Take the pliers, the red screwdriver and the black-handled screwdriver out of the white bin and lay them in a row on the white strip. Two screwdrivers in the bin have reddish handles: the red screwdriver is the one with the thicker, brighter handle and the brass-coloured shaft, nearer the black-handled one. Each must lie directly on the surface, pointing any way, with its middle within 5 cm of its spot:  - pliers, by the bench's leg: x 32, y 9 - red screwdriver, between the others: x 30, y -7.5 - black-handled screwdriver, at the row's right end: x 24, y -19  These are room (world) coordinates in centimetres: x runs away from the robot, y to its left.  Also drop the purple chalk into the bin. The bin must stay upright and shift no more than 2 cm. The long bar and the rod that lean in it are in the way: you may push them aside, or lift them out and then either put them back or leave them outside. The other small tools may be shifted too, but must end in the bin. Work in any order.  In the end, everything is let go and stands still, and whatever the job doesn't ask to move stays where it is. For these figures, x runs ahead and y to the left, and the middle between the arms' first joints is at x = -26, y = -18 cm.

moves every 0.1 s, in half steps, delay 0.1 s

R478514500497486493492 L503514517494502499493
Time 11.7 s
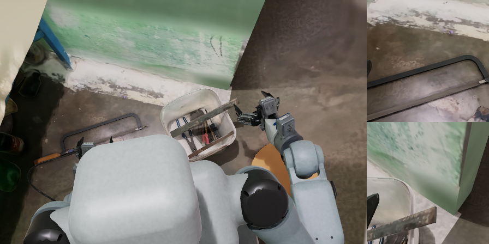C577 R548770331464555575591503542102e586713188 L419808309498557582600500502102e419733164

R457530501494472485492 L506530534488506498493
R447536501493466483486 L508532546487508496488
R447538499493466485490 L509534544486506498492e458550556
R447536499493466485486e582478591 L509534544486506498488e457546560
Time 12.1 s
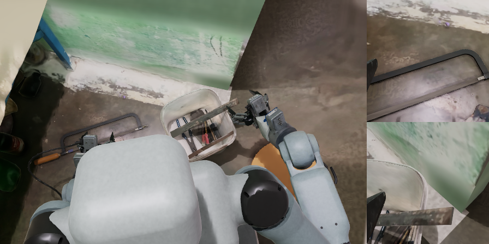C577 R539776331455563564579495561088e597712199 L420815316502565576600498499090e416741171

R447538499493466483490e582474603 L511536544486508498492
R447538499493466483486 L508536546486506498488
R449538499493466483490 L509536544486506498492
R453538500493466483486 L511534544487508496488e465536571
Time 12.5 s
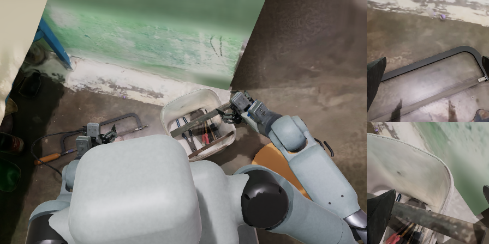C577 R529783331450570551564491576075e610708217 L422821323506572569600496495079e410749182

R453538500493466483490e553462643 L509536544485508495491e461532574
R460538499493466483485e545448652 L504536545486506502488
R468540499493466481490 L508534546487506502492
R476542498495466483490 L509536542489510504488
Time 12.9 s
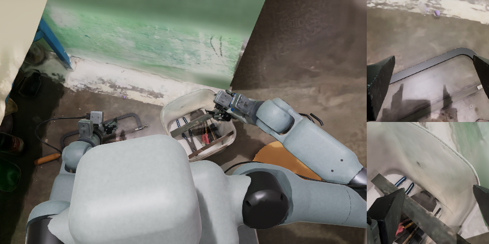C577 R520791331449580532539488591056e619703246 L425829333512579560599492491063e399754200

R480542497494464485494 L505538543488510508491
R488542498492466486500e486538558 L511538542489508506488e428488603
R490540500491466490500 L507534544490510509492
R498542500491466490500 L507534544490510509488
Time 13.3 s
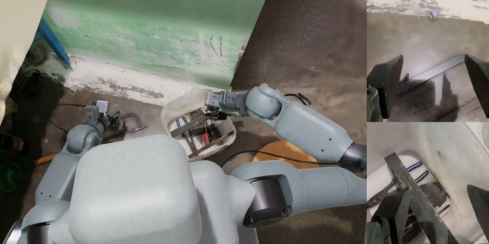C577 R516799329451586515513491599051e618706261 L427836341512584554599495485050e385752219

R504544499491466490500 L509534544489508506491e464486601
R504526503497480493500 L499522528493506505494e467480572
R506524503497484495500 L495518528495504505492
R505528495495480493500 L502524523493504505493
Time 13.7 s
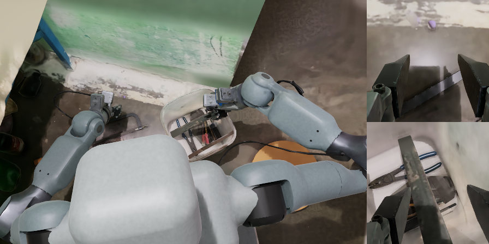C577 R517805328453588503496494600051e614713267 L428841347512587549598497482041e380751233

R506530499495480493500 L507520528493504505495e494490560
R502516500496488497500 L499512516497504504500e484484546
R504512501496490497500 L497510516497504504493
R502514498499490496500 L498514512495502503493
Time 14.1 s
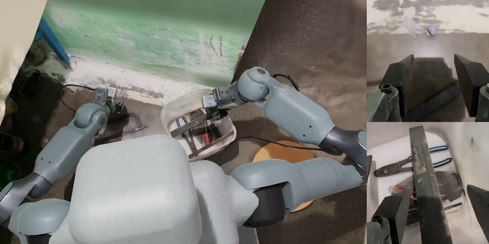C577 R518809327457590494483498598051e611717271 L429844351511589545598499479033e378749243

R502514500498490498500 L504510515498502502495e491486539
R500512498496490497500 L502510511e483478540
R504514501499492496500 L494508513497504504500
R500512500498492498500 L498508512
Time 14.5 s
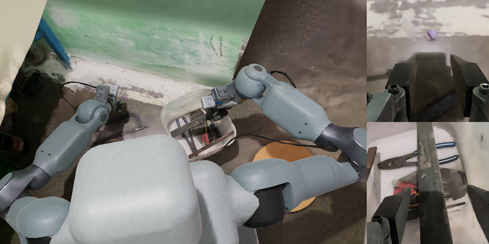C577 R518812327459591491477499597051e610719273 L430846353511589543597499478029e377747248

R503512496496490497500 L500508512497502504500
R502508500498494498500 L501508506e488480534
R502504502 L502502502e485478528
L491500503
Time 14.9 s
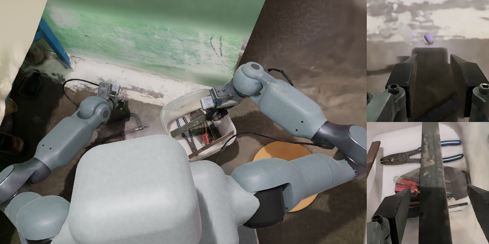C577 R519813326461591488472501596051e609721275 L431847355510590542597500477029e377745253

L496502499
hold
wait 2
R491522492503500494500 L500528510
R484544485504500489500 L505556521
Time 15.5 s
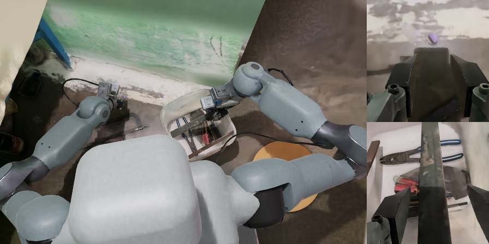C577 R519815327463592489472500596051e608722275 L430849356510590543597500476029e377745255

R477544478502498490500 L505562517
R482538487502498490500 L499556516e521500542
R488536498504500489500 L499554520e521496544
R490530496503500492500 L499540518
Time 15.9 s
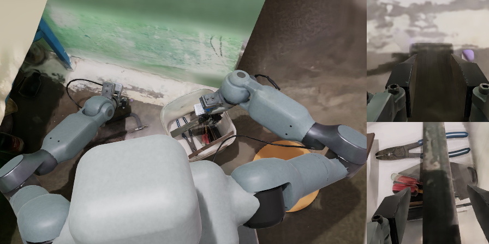C577 R516824324471595491472501596051e604727276 L432860360510590542597500477029e382746261

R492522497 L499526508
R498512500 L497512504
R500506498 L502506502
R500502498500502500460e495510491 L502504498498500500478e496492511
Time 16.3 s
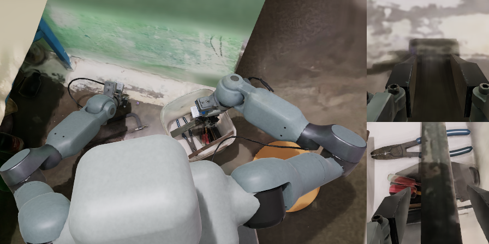C577 R515826324472596492471500596051e602729277 L432863362510590542597500477029e384746264

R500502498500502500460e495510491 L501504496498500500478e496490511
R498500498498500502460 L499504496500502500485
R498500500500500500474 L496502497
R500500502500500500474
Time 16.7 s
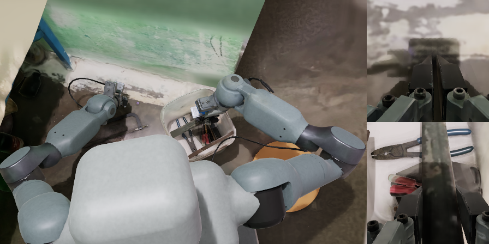C577 R515827324472596491472501596028e602730276 L432863362510590542597500476004e384745266

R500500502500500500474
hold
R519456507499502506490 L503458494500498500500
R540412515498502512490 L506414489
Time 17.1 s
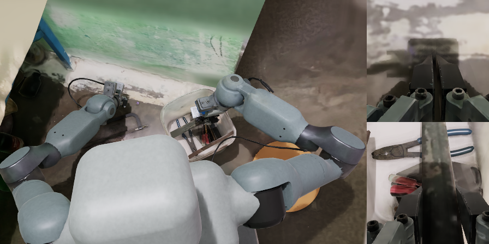C577 R516824323470595490472502596028e605726274 L431862360509591541597500477004e382745264

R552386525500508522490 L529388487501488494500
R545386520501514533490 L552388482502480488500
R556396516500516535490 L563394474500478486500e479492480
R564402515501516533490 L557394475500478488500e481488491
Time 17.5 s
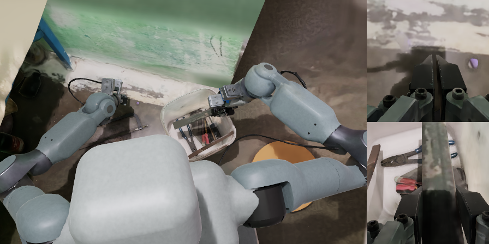C577 R524804327453588492479498598028e614712269 L435844357508591541599496489004e377743259

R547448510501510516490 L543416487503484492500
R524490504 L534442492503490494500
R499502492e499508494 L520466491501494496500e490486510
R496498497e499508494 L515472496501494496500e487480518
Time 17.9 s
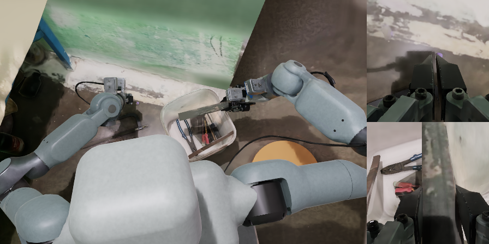C577 R531795329444583496485495599028e620695265 L443829353508590542600491501004e375741258

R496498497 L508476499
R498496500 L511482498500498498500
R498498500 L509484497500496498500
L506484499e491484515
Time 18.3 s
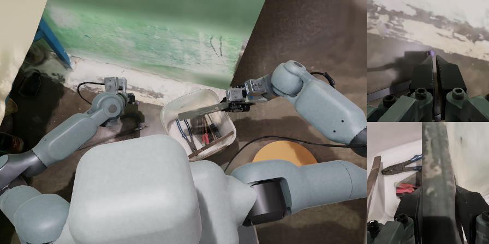C577 R531795329444582496485495599028e620695265 L444826352507590542600491503004e373739260

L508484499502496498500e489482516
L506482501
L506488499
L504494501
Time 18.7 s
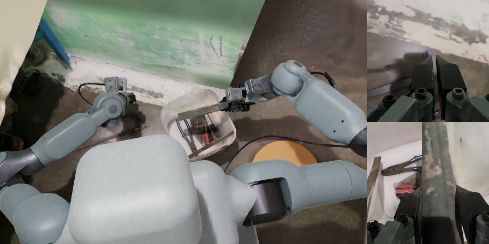C577 R531795329443582496485495599028e620694264 L445823352507590543599490505004e372737261

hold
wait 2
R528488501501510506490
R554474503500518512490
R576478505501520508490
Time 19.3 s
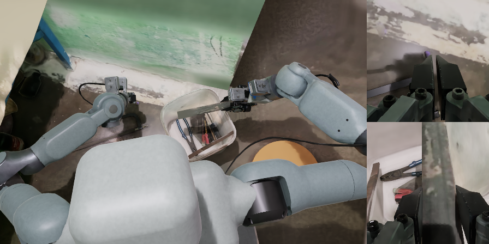C577 R532793329439579499490494599028e620687265 L445823352507590543599490505004e372737261

R579492501501522506490
R585504492499522504490 Le494486513
R587508492499522506490 Le493484515
R561504500499516504490
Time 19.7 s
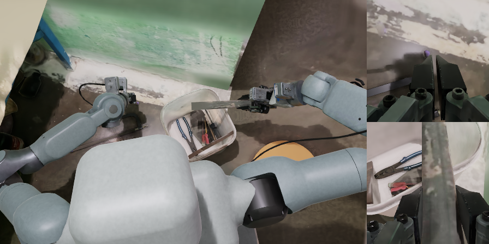C577 R548790329434574510507493599028e617660272 L445823352507590543599490505004e372736262

R562504505500516502490
R568498506503520507490
R587504503501522504490
R567506501500516502490
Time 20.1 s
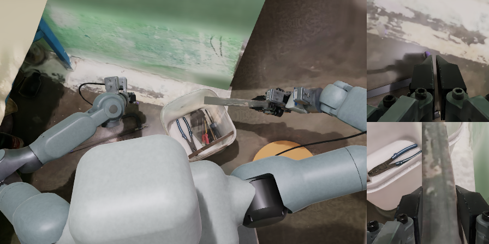C577 R558790329432571518518493598028e616655273 L445823352507590543599490505004e371736263

R563508509501518504490 Le494488511
R569508514503524509490 Le494486511
R583516512503526507490
R584528520503530505490
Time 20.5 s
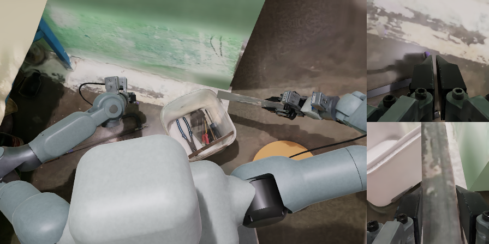C577 R569791330431567528532494595028e616657272 L445823352507590543599490505004e371734264

R575538523503532507490e518552477
R556534518501524506490e516548476
R544540528501524504490
R540546541502530502490
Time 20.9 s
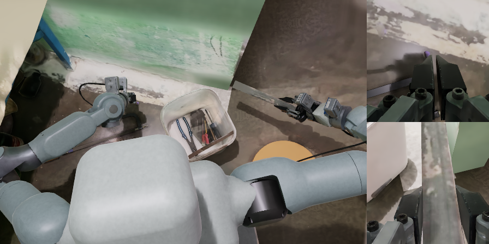C577 R582798335435563543552495586028e619666269 L445823352507590543599490505004e371734264

R533546532500528502490
R521548534500524502490 L506510501497498504505
R524554551504528501490 L510520502495498505505e520506526
R521552567506530501473 L515524505497498508500e526508529
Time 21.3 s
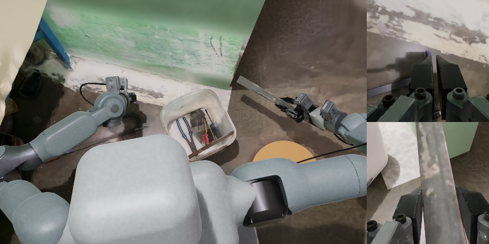C577 R584809337441563550563498578030e621675267 L446824352506590542599491506005e372734265

R518524560506522501471 L503516507499498508500
R514520563508522501469 L508516503497500506506
R514532573510528502468 L505520505497500508506
R509542579510530504467 L511526504496500510500
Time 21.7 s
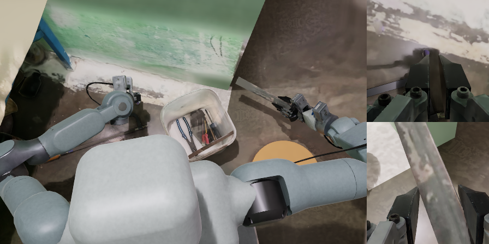C577 R585822343449564558575499566037e621688265 L448828353501591540600496507011e376736270

R511520567510522502465 L508520501497500508500
R514518571510522502463 L500518498
R515528578510526502462 L494522497498504502500
R514536584510530502461 L497526493498506502500
